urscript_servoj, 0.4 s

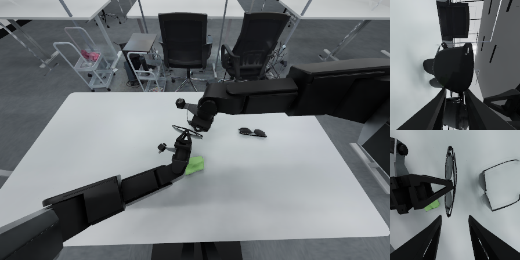R joints -71 22 98 -105 -71 -14 68, 476 6 183, 7 20 -98, 95 -31 0, 45. L joints 11 -27 -69 94 112 -13 55, 476 60 111, 99 -16 -6, 5 -4 100, 29. Torso joints 39. Base. Camera 219 27 590, 50 -1 -87, 0 -100 1
servoj([-1.2355, 0.3841, 1.7184, -1.8295, -1.2380, -0.2469, 1.1825]) # right
rq_move(140) # right
servoj([0.1939, -0.4665, -1.2054, 1.6435, 1.9616, -0.2211, 0.9528]) # left
rq_move(181) # left
set_torso([0.039])
set_base([0.000, 0.000, 0.0000])

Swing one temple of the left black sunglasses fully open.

rq_move(141) # right
servoj([0.1856, -0.4235, -1.1917, 1.6219, 1.9643, -0.2310, 0.9815]) # left
rq_move(192) # left
set_base([0.000, 0.000, 0.0003])
